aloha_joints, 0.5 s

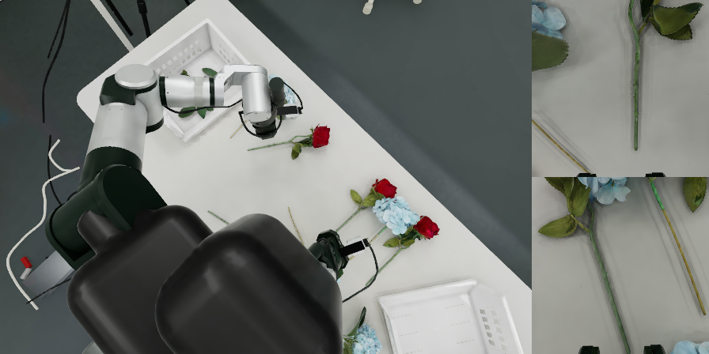R joints -6 -22 35 -118 22 72 -22, 289 -159 124, 58 -11 -81, -34 -93 -12, 23. L joints -51 59 -44 -91 62 73 84, 383 260 163, 9 -6 -99, -55 -84 0, 24. Camera 153 20 1056, 13 13 -98, 72 -69 0
[-0.889, 1.027, -0.768, -1.590, 1.083, 1.269, 1.459, 0.28, -0.097, -0.375, 0.607, -2.068, 0.388, 1.259, -0.390, 0.27]

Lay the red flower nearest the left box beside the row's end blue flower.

[-0.911, 0.987, -0.786, -1.586, 1.055, 1.284, 1.425, 0.27, -0.015, -0.390, 0.625, -2.135, 0.441, 1.280, -0.293, 0.28]
